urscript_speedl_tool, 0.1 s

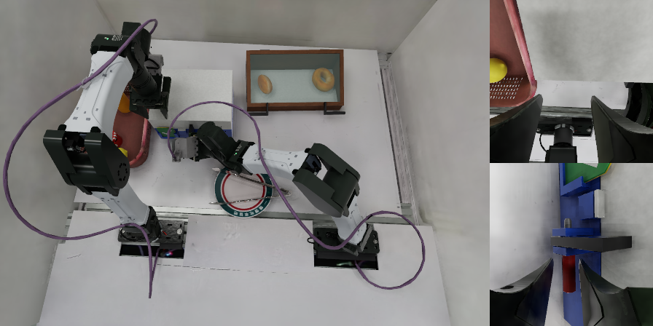R -139 774 335, -70 57 43, 4 -57 82, 29. L -257 659 376, 0 99 13, 100 1 -1, 52. Camera 839, 1 95 31, 100 -2 0

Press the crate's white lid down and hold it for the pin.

speedl(in_tool([0.026, -0.014, -0.103, 0.03, -0.12, 0.00]), a=5) # right
rq_move(162) # right
speedl(in_tool([-0.020, -0.027, -0.080, 0.02, 0.03, 0.00]), a=5) # left
rq_move(36) # left
